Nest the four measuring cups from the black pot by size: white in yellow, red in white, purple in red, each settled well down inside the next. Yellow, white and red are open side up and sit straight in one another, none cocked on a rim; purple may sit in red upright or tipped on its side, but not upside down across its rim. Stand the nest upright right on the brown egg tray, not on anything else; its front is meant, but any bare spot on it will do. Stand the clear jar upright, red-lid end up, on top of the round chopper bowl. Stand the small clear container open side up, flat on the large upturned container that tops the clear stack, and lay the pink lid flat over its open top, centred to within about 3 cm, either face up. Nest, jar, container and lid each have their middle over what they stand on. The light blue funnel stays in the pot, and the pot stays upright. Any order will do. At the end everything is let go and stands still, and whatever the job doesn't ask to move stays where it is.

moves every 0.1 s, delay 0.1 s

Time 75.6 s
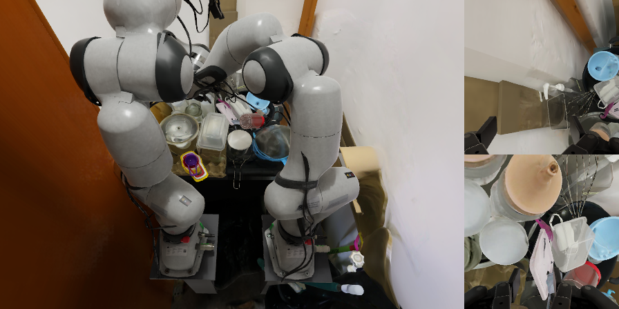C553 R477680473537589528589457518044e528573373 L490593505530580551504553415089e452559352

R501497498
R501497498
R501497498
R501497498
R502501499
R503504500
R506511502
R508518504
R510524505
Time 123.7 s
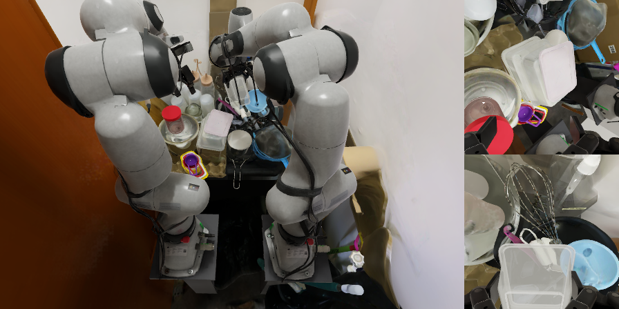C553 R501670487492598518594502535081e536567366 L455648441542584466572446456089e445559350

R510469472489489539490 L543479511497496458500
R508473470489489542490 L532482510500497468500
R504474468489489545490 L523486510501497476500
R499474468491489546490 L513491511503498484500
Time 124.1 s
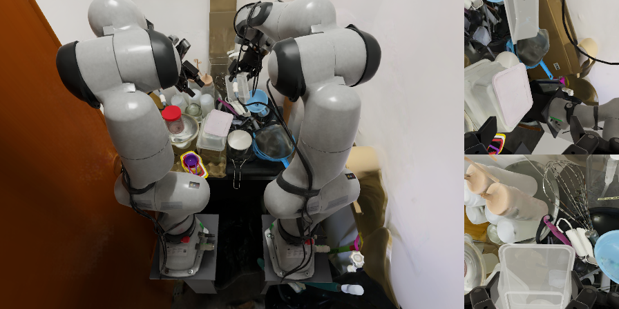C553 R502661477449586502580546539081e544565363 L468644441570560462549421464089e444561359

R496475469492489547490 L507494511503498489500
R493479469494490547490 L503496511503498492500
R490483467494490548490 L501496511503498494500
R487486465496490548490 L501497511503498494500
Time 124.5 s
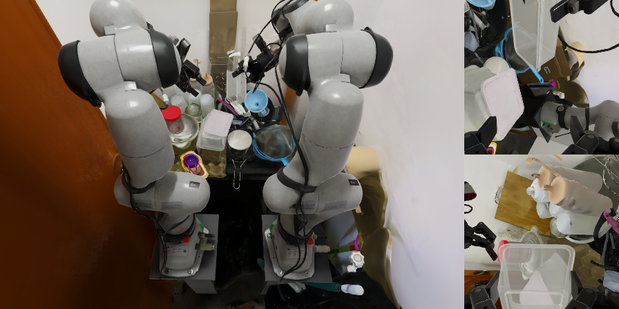C553 R500651467417555488547579540081e550566366 L470643441574556462544417464089e444562360

R484488461498491549490 L501497511503498494500
R481488459500492550490 L501497511503498494500
R479487456500493550490 L501497511504498494500
R480487458500494546490 L501497512504498494500
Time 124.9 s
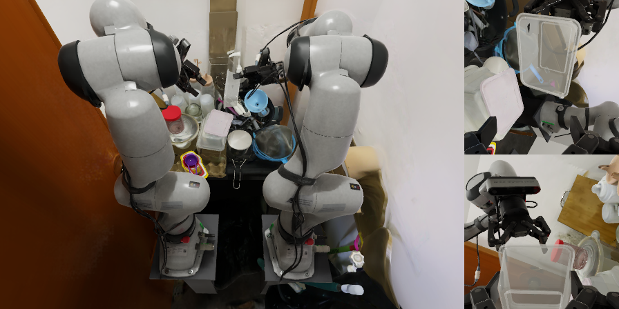C553 R494643454403499475489591539081e555574378 L470642441574555462543417464089e444562360

R481488461500495542490 L499499510503498496500
R487491471500497532490 L500500509502498496500
R491494480500499523490 L501500508502498497500
R497496489500501513490 L501500508502499497500
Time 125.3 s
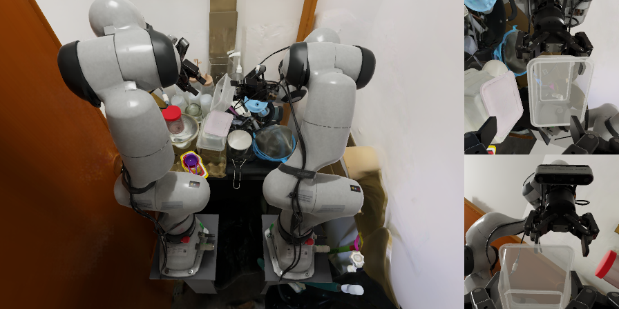C553 R488640444413463468452579538081e557583387 L470642442575554463542417464089e444562360

R501497495500502506490 L501500508502499497500
R504497498 L501500508502499497500
R504498499 L501500508502499497500
R503499498 L501500508502499497500
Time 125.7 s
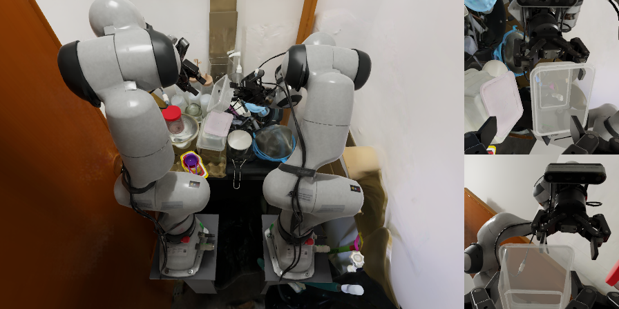C553 R487639441418453468443574537081e557586390 L470642442576554463542417464089e444562360

R501499498 L500500507502499497500
R500499497 L500500505
R500499497 L500500503
R500499497 L501499502
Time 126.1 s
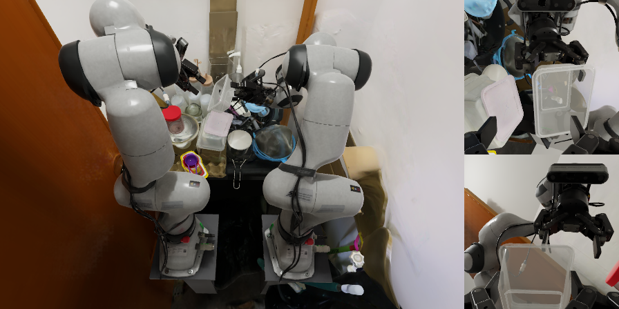C553 R487639442418453468443574537081e557586390 L470642443577553465540416463089e444562361

R501499497 L501499501
R501499498
R501500498
R500501497
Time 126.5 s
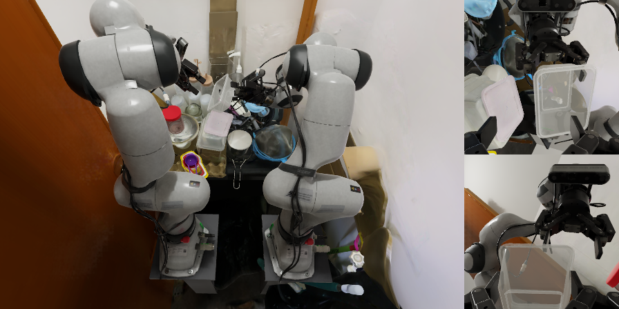C553 R487638442418453468443573538081e558586390 L470642444578553465540416463089e444562361

R499501497
R499501496
R498501496
R499501496 L504502499500500501460
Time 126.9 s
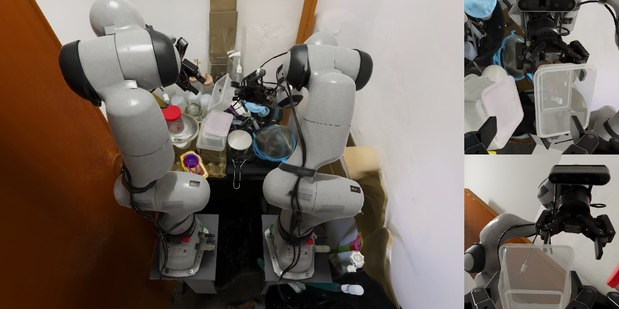C553 R488638442418453468443573538081e558586390 L470642444578552465540416463089e444562361

R499502496 L508504498499499501460
R499502496 L515508495499499501460
R499502496 L521513492499498502466
R499502496 L518512492499497502481
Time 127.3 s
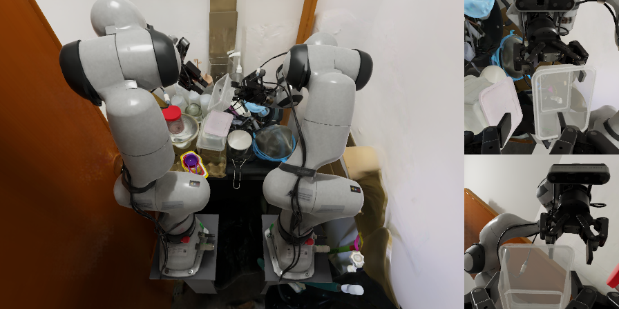C553 R488638442418453468443573538081e558586390 L471642444577552464539416462060e444562362

R499502496 L520513490499497502491
R499501497 L519511488499497502500
R499501497 L519509487499497502500
R499500498 L515506488499497501500
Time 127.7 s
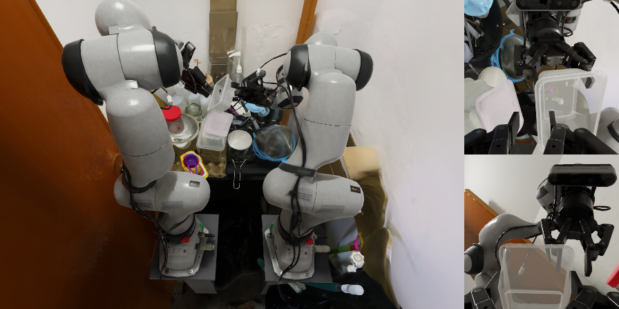C553 R488639441418452469443573538081e558586390 L476647443577553464540416462040e445562362

R498500499 L514504488499496501500
R498500499 L512503489500496502500
R498500499 L513504488500496502500
R498500499 L513504488500497502500
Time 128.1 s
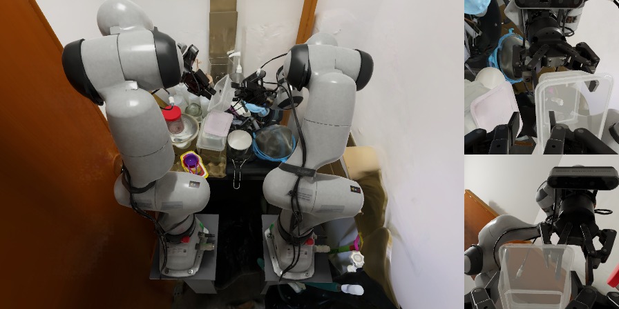C553 R488639441418452469443573538081e558586390 L479648442577552464539416463040e445562361

L514504488499497502500
L513504488499497502500
L511503490499497502500
L509501491500497502500
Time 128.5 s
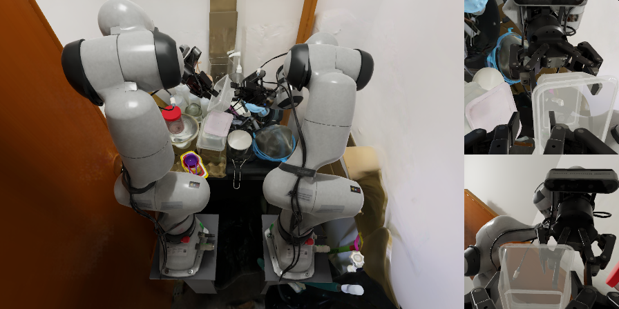C553 R487639441417453469444573538081e558585389 L481650441577553463540416463040e446562360

L507500491500496501500
L506499492500496501500
L505499491499497502500
L504499491499497502500
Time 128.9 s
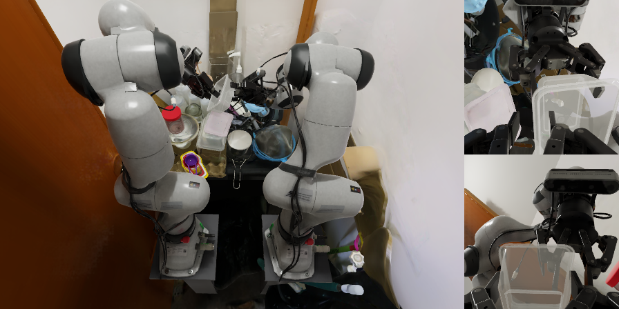C553 R487639441417453469444574538081e558585389 L482650440577552464540416463040e446562360

L504499492499497502500
L504499492500497502500
L504499492500497502500
L504499492500497502500
L504500492499497502500
L504500491499497502500
L504500492
L503500493
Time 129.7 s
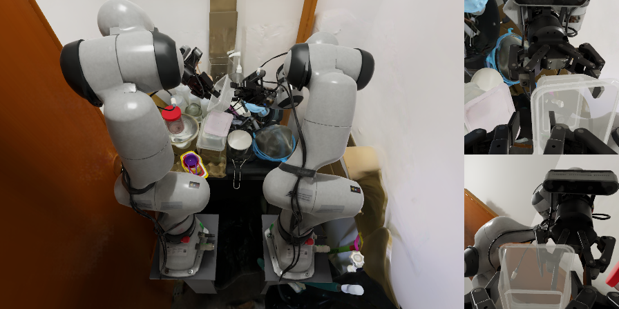C553 R487639441417453469444574538081e558585389 L482650440577553464540416463040e446561359

L503500494
L503501494
L503501494
L502500495
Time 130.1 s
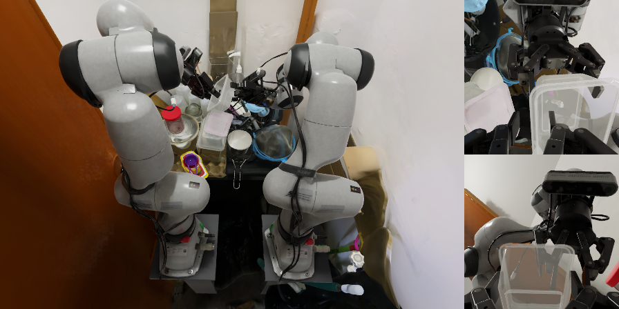C553 R487639441417453469444574538081e558585389 L483650440577553465541416464040e446561358

L502500496
L501500496
L501500496
L501500496
L501500496
L501500497
L501500497
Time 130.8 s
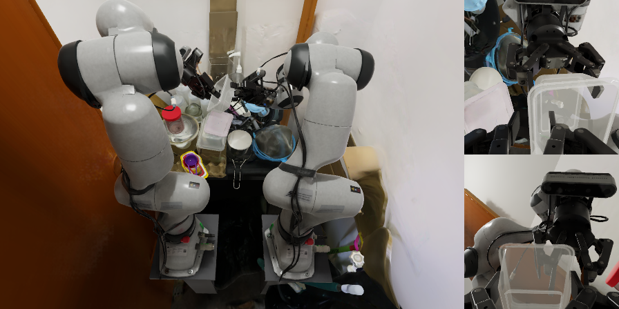C553 R487639441417453469444574538081e558585389 L483650439577553465541416464040e446561357

L500500498
L499500498500500500460
L499501499500500500460
L499501499500500500461
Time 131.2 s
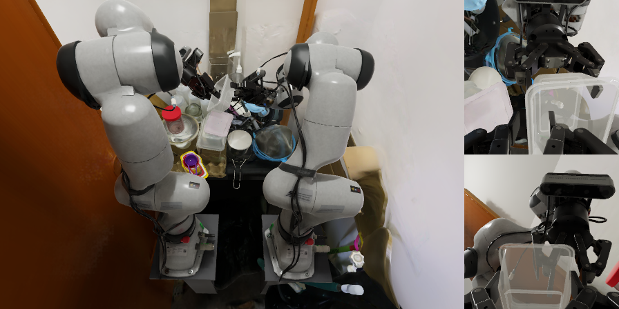C553 R487639441417453469444574538081e558585389 L483650439577553465542416464039e445560356

L499501499500500500476
L499500499500500500490
L499500499500500500493
L499500499500500500493
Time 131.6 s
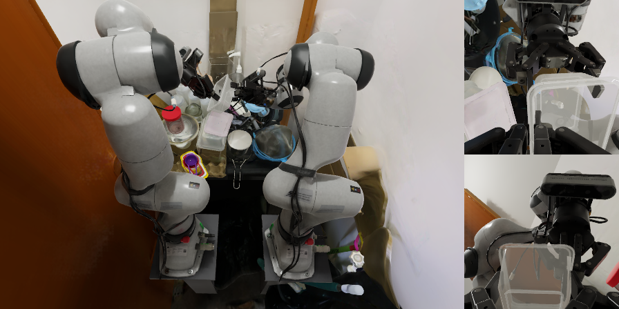C553 R487638441417453469444574538081e558585389 L483650439577553466542416464007e445560356

L499500499500500500493
hold
hold
hold
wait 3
